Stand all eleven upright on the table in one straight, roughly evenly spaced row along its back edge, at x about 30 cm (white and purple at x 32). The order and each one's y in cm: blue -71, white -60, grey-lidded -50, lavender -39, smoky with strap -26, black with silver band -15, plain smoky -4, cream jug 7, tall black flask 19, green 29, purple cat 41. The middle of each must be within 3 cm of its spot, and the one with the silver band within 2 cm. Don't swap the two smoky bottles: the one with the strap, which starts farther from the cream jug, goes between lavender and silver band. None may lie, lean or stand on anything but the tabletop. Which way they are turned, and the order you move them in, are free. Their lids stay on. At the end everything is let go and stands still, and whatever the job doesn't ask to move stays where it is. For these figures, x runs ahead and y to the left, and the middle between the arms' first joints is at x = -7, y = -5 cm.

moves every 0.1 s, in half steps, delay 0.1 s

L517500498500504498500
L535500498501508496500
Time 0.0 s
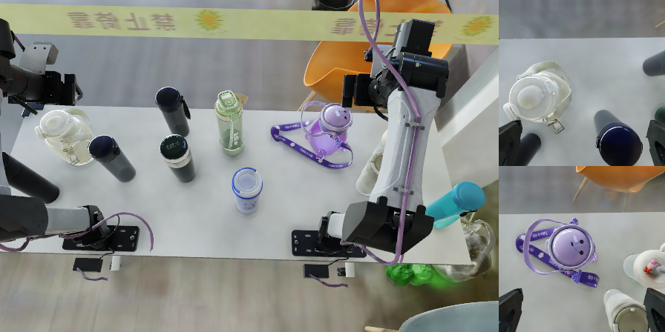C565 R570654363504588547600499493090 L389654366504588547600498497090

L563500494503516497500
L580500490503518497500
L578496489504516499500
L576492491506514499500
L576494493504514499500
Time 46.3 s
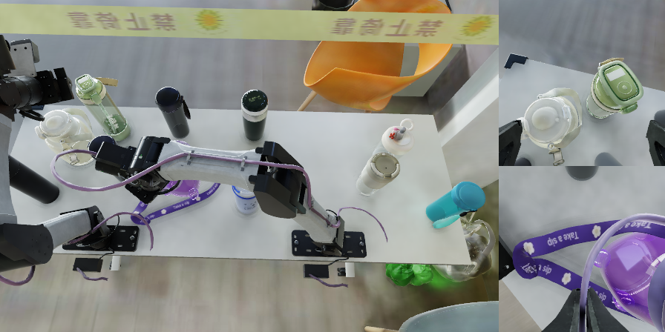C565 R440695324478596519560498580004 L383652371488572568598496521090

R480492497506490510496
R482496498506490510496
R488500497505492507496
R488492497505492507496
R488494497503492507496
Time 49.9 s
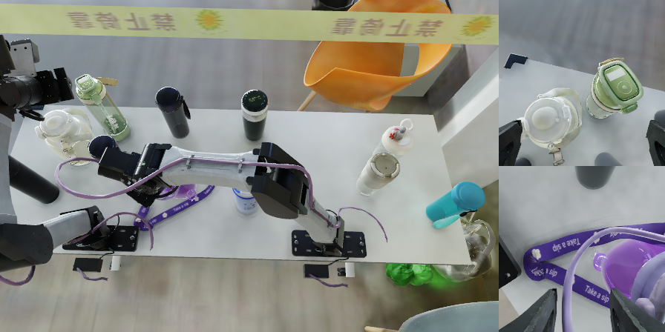C565 R436698324472594520556499583039 L383652371488572568598496521090

R508506500
R508508500
R508492500
R508476500
R508438500
R504404501
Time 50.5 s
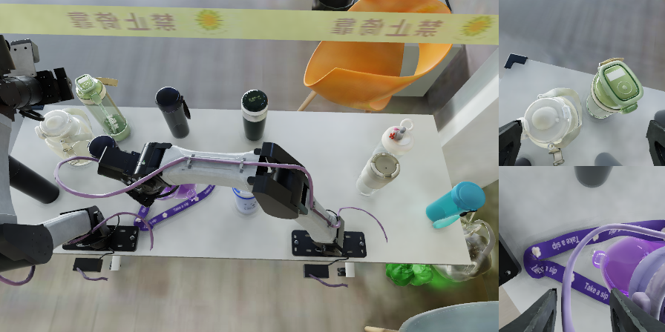C565 R437696324472594520556499583039 L383652371488572568598496521090

R518396527505500503514
R541414553507500504514
R562454570508500500534
R561472584508500500527
R551486580508496500514
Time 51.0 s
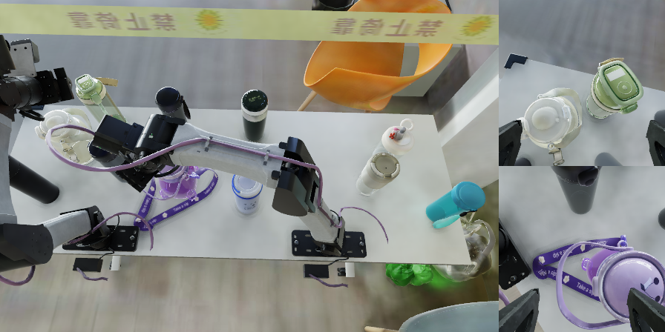C565 R440676332465590525559501581072 L383652371488572568598496521090

R538494574507492504511
R532496573507490506510
R530492575506490508506
R526488576508490510500
R524490575510490510500
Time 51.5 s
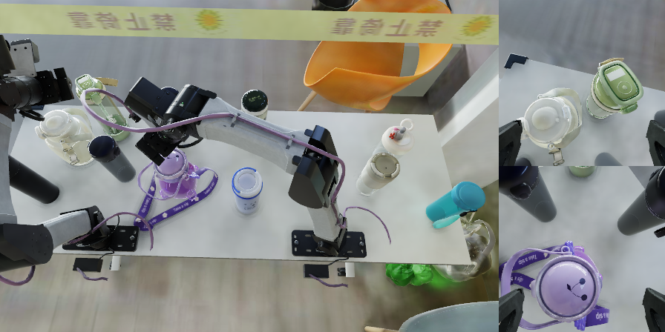C565 R451672349463588530561499580088 L383652371488572568598496521090

R524494575508490510500
R521496579508490510500
R518498582508490512500
R515500579508488510500
R507510576508488510500
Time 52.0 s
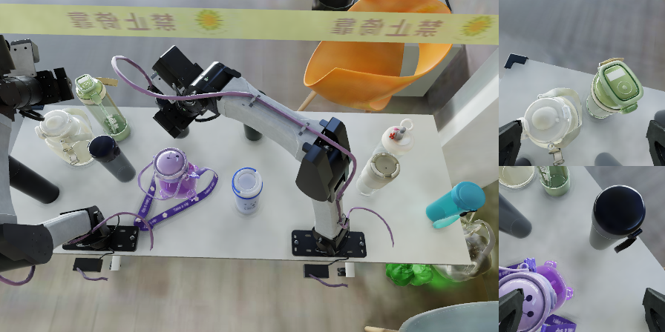C565 R459669367457584534562499579088 L383652371488572568598496521090

R497516567508488510500
R488526561506488508500
R484534543503488505500
R476548533500490500500
R470556524498490500500
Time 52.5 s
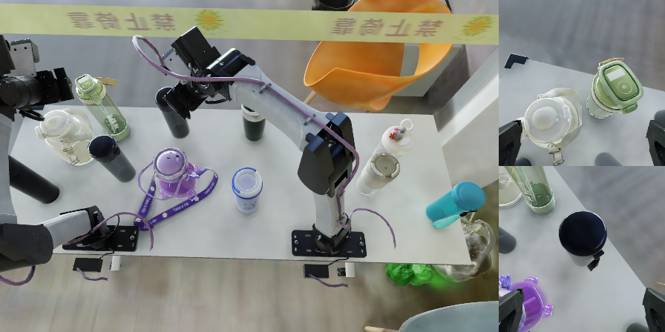C565 R460668377452579538560499580088 L383652371488572568598496521090

R470556522498492500500
R473552520498494500500
R477552519498494500500
R480550514497494497500
R480554514497494497500
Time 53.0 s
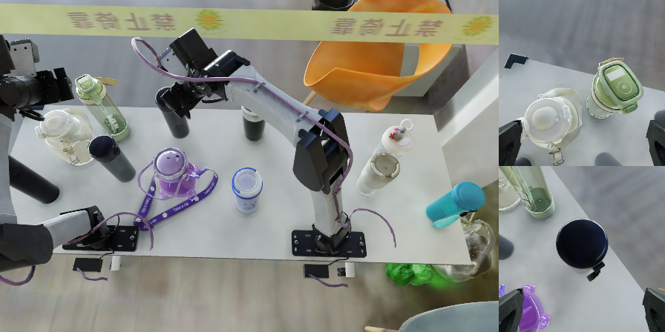C565 R457670380450578538559499580088 L383652371488572568598496521090

R480554514495494495500
R480554514495494495500
R483550511495494495500
R486540509497494497500
R486530509
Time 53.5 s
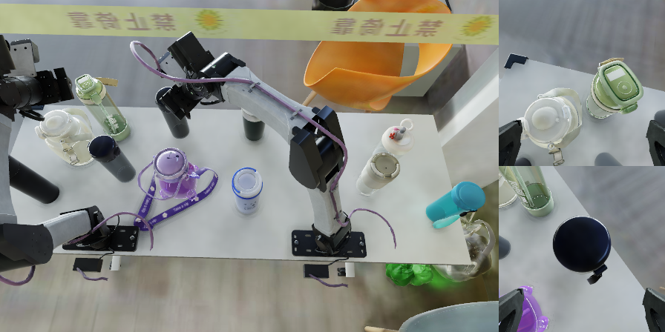C565 R456674381451579537559499580088 L383652371488572568598496521090

R486530509
R488530508
R486530507
R490526508
R493518505
R497504503
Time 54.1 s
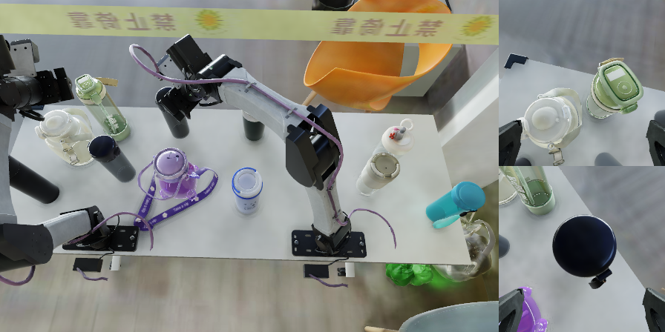C565 R455679381451580535557500582088 L383652371488572568598496521090

R499494504
R502494502
R502494502
R500494500
R500496500
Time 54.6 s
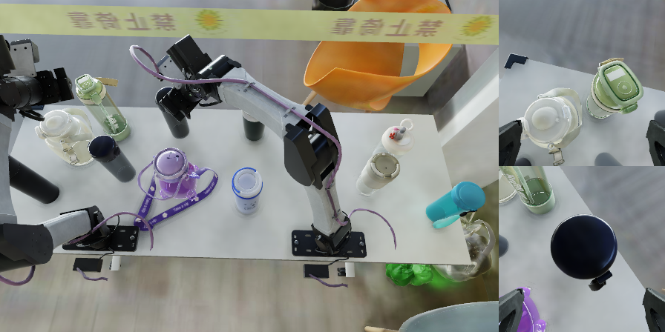C565 R454679382451580535557500582088 L383652371488572568598496521090

R500496500
R500496500
R500496500
R500496500
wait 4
R488516506
R476530515
R462554524
R452574532
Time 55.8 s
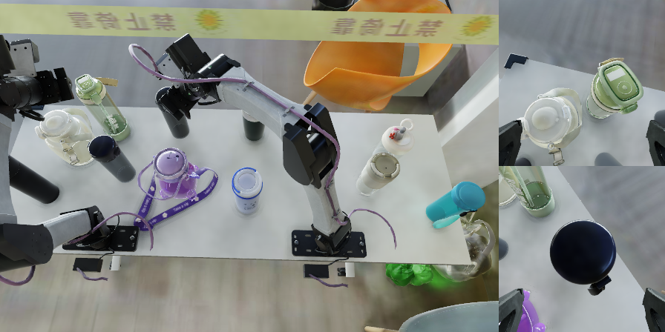C565 R453679383450579535557499582088 L383652371488572568598496521090

R464564524
R464552521
R465540519
R463530520505502503500
R468534513
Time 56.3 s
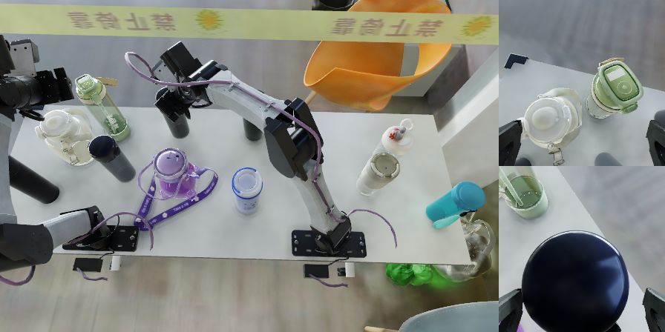C565 R447690388451580535557500582088 L383652371488572568598496521090

R476528505
R481520502
R485512501
R487510501
R490514500500502500460
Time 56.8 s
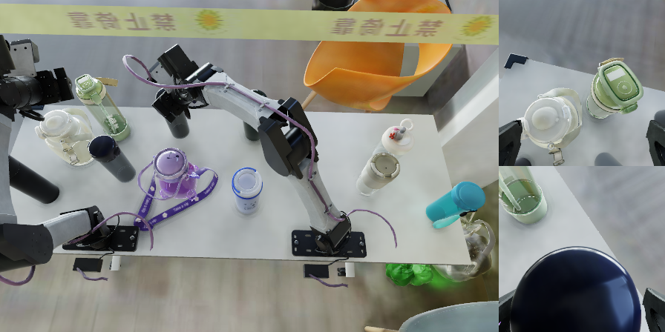C565 R445692390450579535557499582088 L383652371488572568598496521090

R490514498498502500460
R492516498498502500460
R492516498498502498460
R494516499498502498460
R499496496
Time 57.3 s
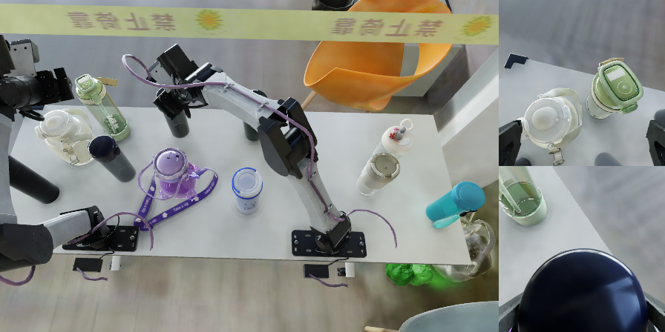C565 R444692390450579536557499582071 L383652371488572568598496521090

R504476493498502498490
R525446481498516500490
R544416469498528500490
R564410455500532502490
R582406445503534503490
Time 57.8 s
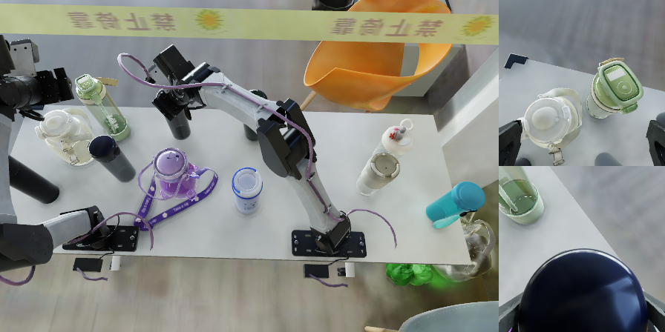C565 R447690387456582537564500577071 L383652371488572568598496521090

R591412445507534506490
R567428466507526506490
R566444470507526506490
R569458467507526506490
R587466452507528504490
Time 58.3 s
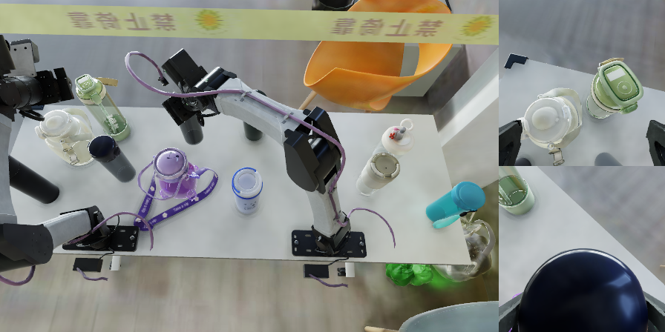C565 R460684377464582544576499565071 L383652371488572568598496521090

R565454466508522508490
R562444473512522511490
R567448476512522511490
R584460464511526507490
R568462473509520506490
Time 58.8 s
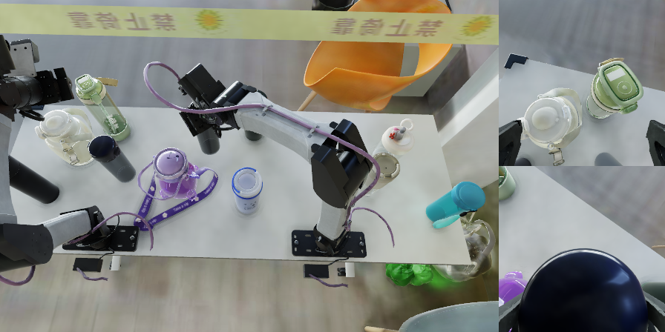C565 R474682369470582548584499554071 L383652371488572568598496521090

R569462477511520507490
R577468477509522506490
R595476469507524504490
R577472479507520504490
R580472483507520504490
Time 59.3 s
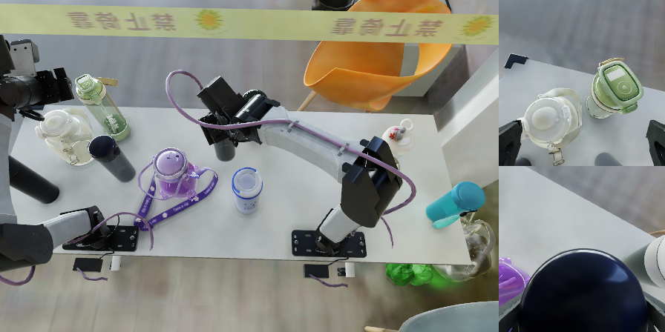C565 R486680362474581552589499546071 L383652371488572568598496521090

R589478488507522504490
R608486484506524501490
R589482488506520499490
R587480495506518499490
R590486500506518501490
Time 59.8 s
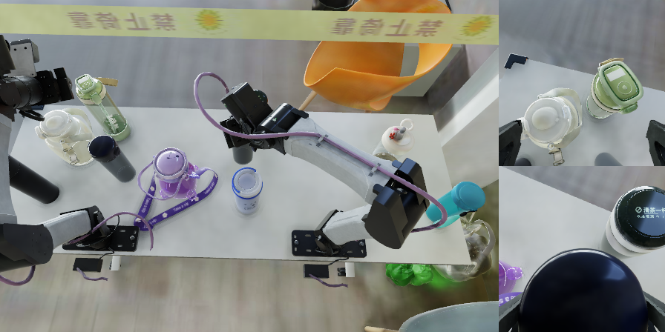C565 R499678360479580556593500536071 L383652371488572568598496521090

R609494500504520499490
R585492497504514499490
R572490510504506499490
R570492526504502499490
R582496537502502498490
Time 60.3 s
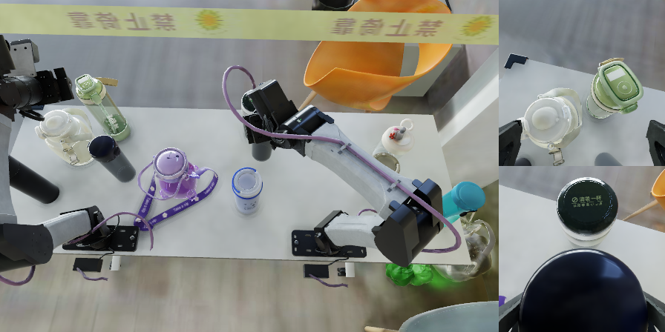C565 R513678362486580558597499525071 L383652371488572568598496521090

R558492526
R539488536508490502490
R532488550507488504490
R536490568507488504490
R537496578508490502490
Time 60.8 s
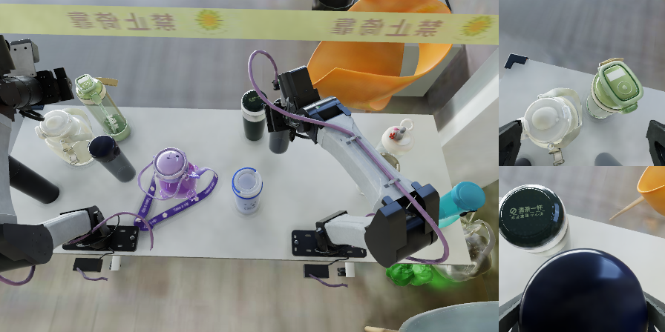C565 R528681372490583556598498519071 L383652371488572568598496521090

R525488580514488503490
R515480567515488506490
R509490551518492504490
R504496538516494504490
R502504529516496504490
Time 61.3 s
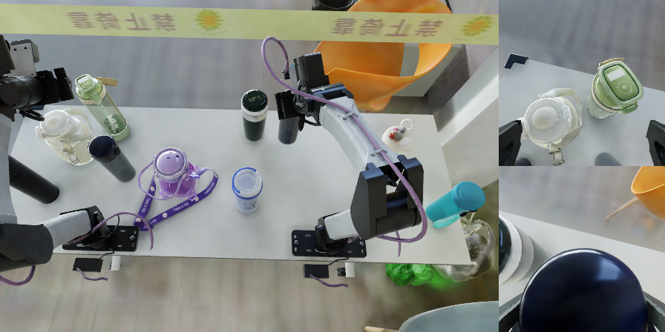C565 R532685382489582556598499521071 L383652371488572568598496521090

R504508517510496502490
R506514508508498502490
R505510505508496502490
R503508503508496502490
R503508503508496502490
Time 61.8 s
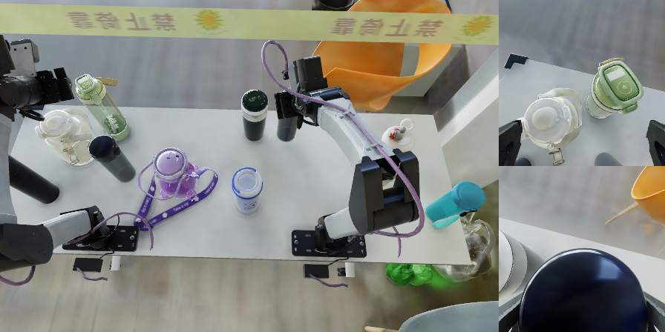C565 R532689385489581557598499521071 L383652371488572568598496521090

R503504505508496502490
R503506503508496502490
R503508503506496501490
R504504501506496501490
R503500503506498501490
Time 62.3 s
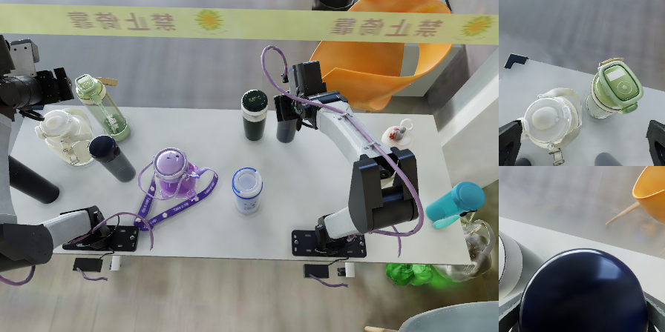C565 R532692385489580558598499521071 L383652371488572568598496521090

R504500499
R507500497
R507500497
R505500495
R505500495
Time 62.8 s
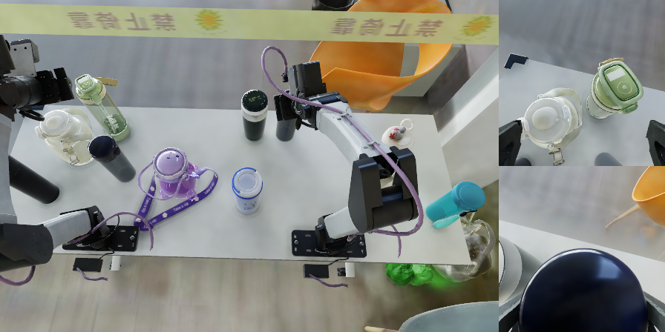C565 R532692386488580559598499521071 L383652371488572568598496521090

R504500493
R504500493
R503500495
R503500495
R503500495
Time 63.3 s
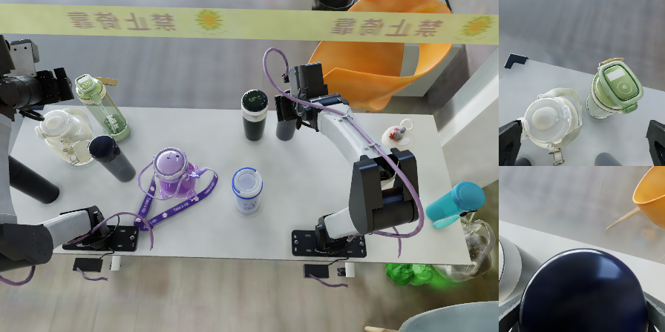C565 R532692386487579560598499522071 L383652371488572568598496521090

R503500495
R503500497
hold
hold
hold
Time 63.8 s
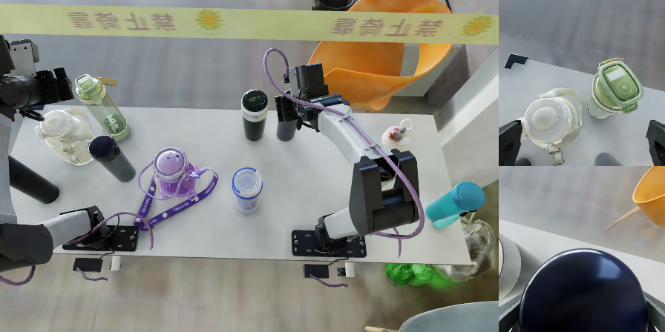C565 R533692385487579560598499522071 L383652371488572568598496521090

R500502498
R500506500
R500506500500500500514
R500506500500500500514
R500506500500500500513
hold
R499498504
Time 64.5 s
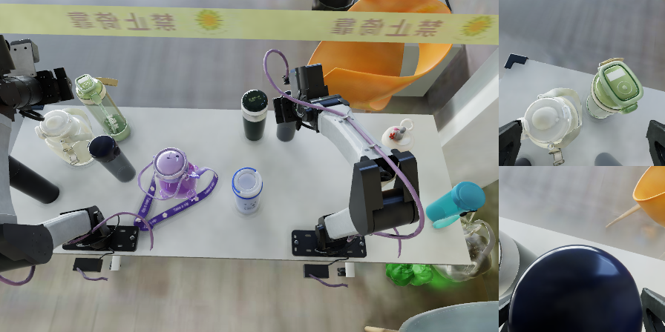C565 R533693385487580559598499522083 L383652371488572568598496521090

R499498504
R502482492
R504466481
R510436455
R515412436500498500500
R501406416488486497500
R487406407479474493500
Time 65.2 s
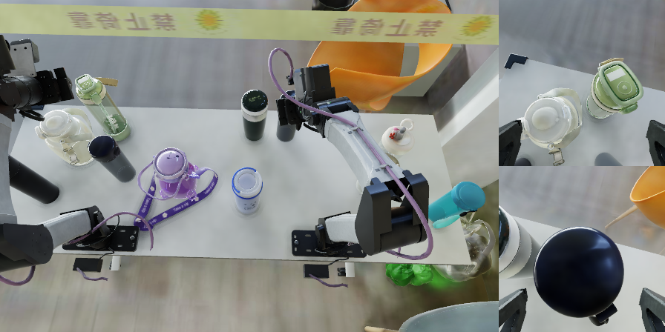C565 R535683378487579561598499522083 L383652371488572568598496521090

R469434405469472491506
R456464397463472490506
R449484394460474489500
R467492421467482490500
R472490426474484490500
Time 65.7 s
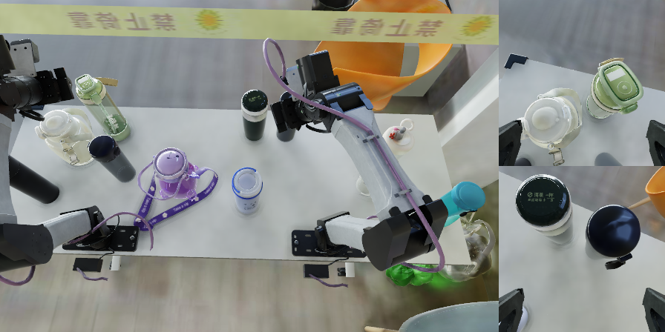C565 R529669363483586548593498538088 L383652371488572568598496521090

R468490425476484490500
R458486416478478491500
R471486438483486492500
R476490435487486493500
R475494429489484493500
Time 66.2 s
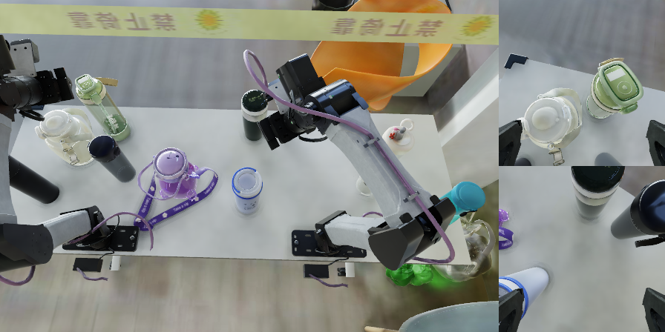C565 R521667350480591535586499551088 L383652371488572568598496521090

R468490415493478496500
R480488436497486497500
R486498435500488500500
R488512429502488500500
R482520416503482503500
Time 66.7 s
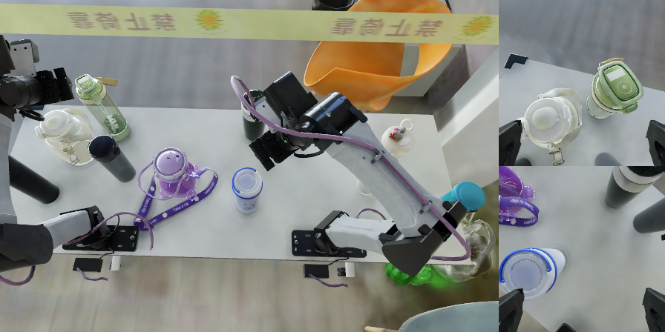C565 R515666336476592531577499563088 L383652371488572568598496521090

R487514440503490503500
R485518451507490506500
R481526457508490508500
R480532452508488508500
R483518467508494508500
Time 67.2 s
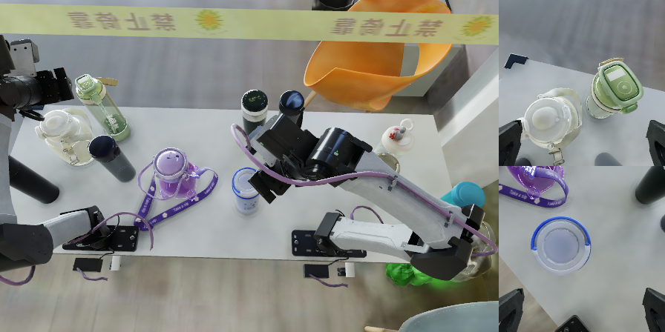C565 R513671322469591529567499575088 L383652371488572568598496521090

R479516491506498508500
R478520505505502505500
R480524508503502503500
R480520506502500502500
R480514506
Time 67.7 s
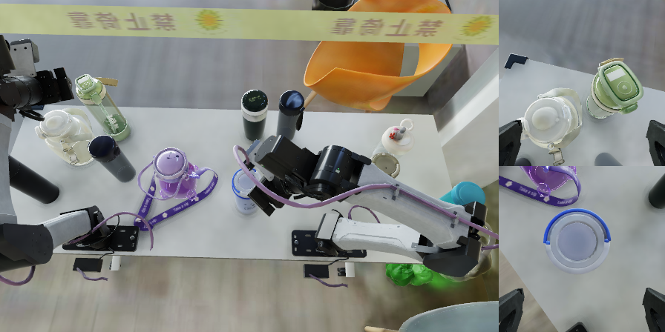C565 R511676319465588530563499577088 L383652371488572568598496521090

R483510504502498502500
R485512505
R485514505
R484516507
R487512505
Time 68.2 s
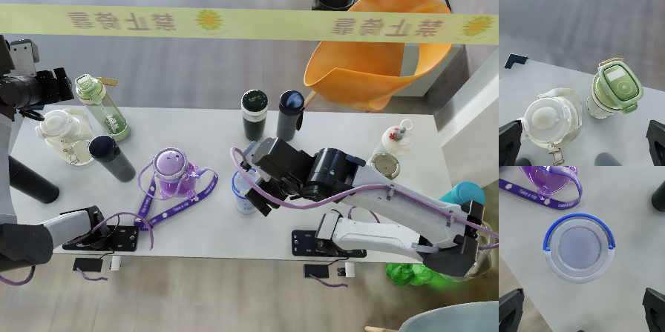C565 R509678320463588531563499577088 L383652371488572568598496521090

R489508504
R489504502
R492502500
R494502501
R494504499
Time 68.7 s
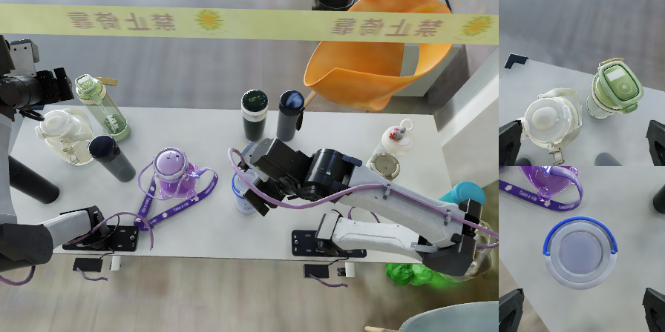C565 R508679320463588531563499578088 L383652371488572568598496521090

R494502499
hold
hold
hold
hold
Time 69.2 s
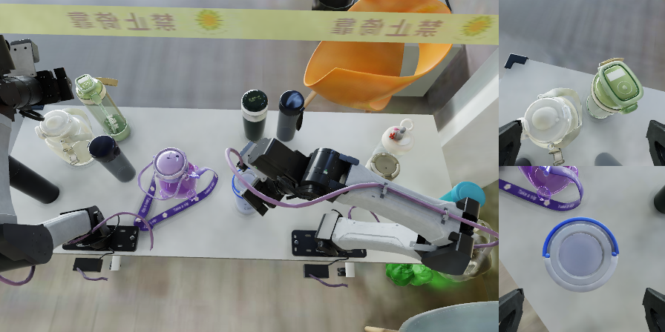C565 R508679320464588531563499578088 L383652371488572568598496521090

R489518504
R479536510
R470558516
R466566523
R464556524
R466544525503500507500
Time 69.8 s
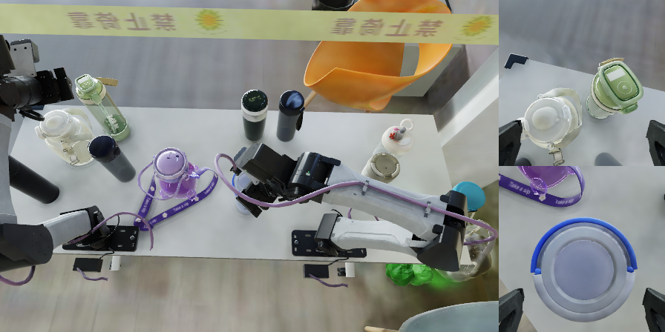C565 R504690322467590529563498578088 L383652371488572568598496521090

R471526520504500509500
R476516517504500509500
R483510512503500507500
R490506508
R495504505
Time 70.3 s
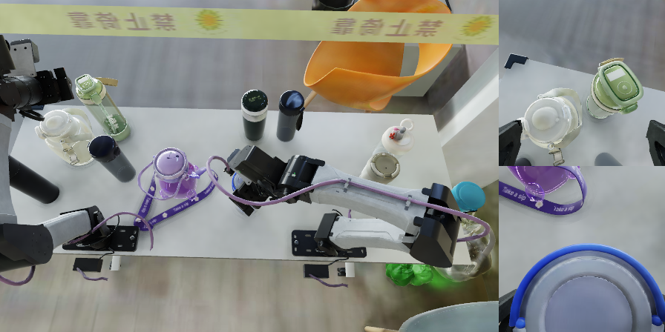C565 R500696325464588530563498578088 L383652371488572568598496521090

R500504502
R502506502498500500460
R502506500498500498460
R502506498498500498460
R502506498498500498460
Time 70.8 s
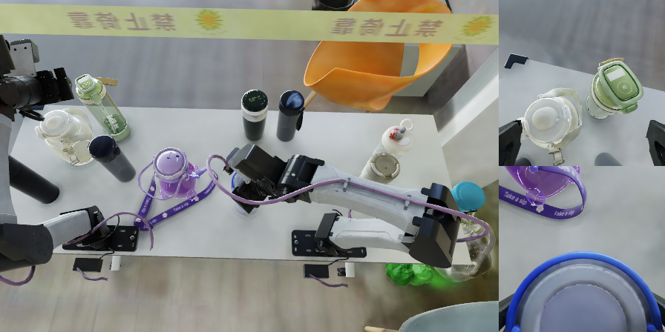C565 R499695325463588531563499578080 L383652371488572568598496521090

R502506498498500498460
R504486499498502498490
R507466497
R511428513498516498490
R516392530500530500490
R515384559505536507490
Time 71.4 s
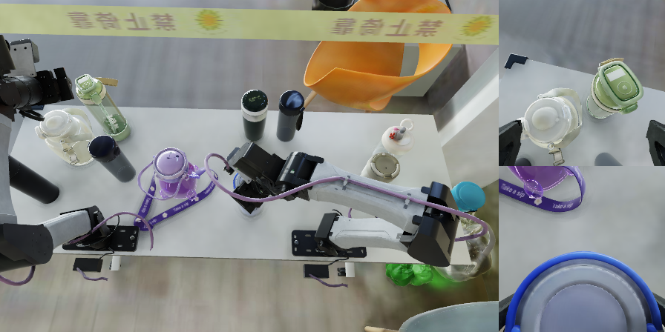C565 R501693325468590529564498577080 L383652371488572569598496521090

R519398578508538510490
R530424585507536506490
R523448561506524501490
R526448557507520504490
R533444563509518506490
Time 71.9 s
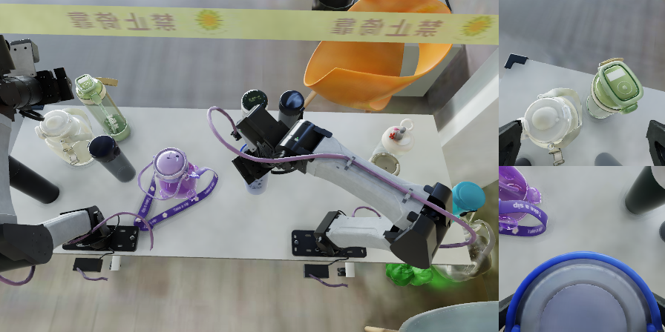C565 R505681337475591534579499561080 L383652371488572569598496521090

R542440575511520507490
R529444562510514509490
R534448549510510509490
R546452541510512509490
R561450547510516509490
